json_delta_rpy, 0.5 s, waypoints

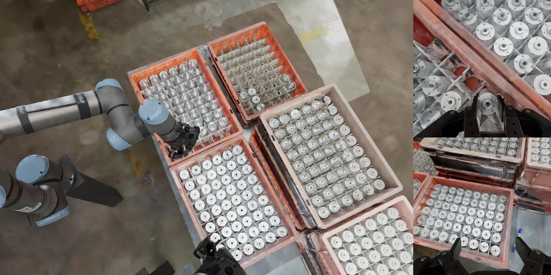R 375 -362 420, 52 2 -85, 0 -100 -2, 88. L 495 4 204, 13 -23 -96, -86 -51 0, 35. Camera 370 -273 1265, 19 24 -95, 78 -63 0

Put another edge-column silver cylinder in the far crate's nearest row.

{"left": {"position": {"x": 16.1, "y": -1.0, "z": 150.5}, "rotation": {"roll": 0.0, "pitch": -0.1, "yaw": 0.1}, "grip": 0.00}}
